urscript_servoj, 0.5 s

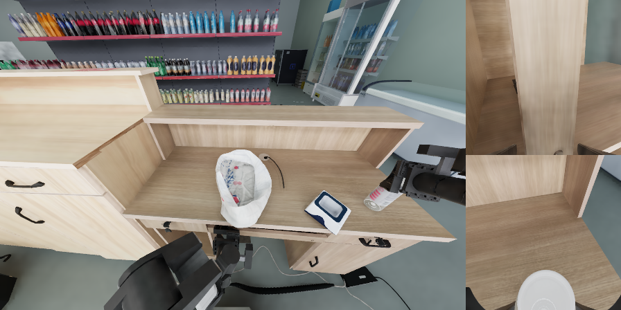R joints -16 110 79 -1 -1 -1, 514 -475 115, 82 -21 -53, -25 -97 0, 52. L joints -40 155 61 67 -37 74, 437 137 -124, 93 0 -37, -37 2 -93, 73. Camera 185 42 493, 78 7 -62, 8 -100 -2
servoj([-0.2817, 1.9216, 1.3801, -0.0241, -0.0209, -0.0162]) # right
rq_move(75) # right
servoj([-0.7039, 2.7134, 1.0600, 1.1731, -0.6507, 1.2899]) # left
rq_move(4) # left

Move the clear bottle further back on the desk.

servoj([-0.2511, 2.1108, 1.8017, -0.2488, -0.0044, -0.0067]) # right
rq_move(109) # right
servoj([-0.7821, 2.6385, 0.9077, 1.2331, -0.7221, 1.2410]) # left
rq_move(3) # left
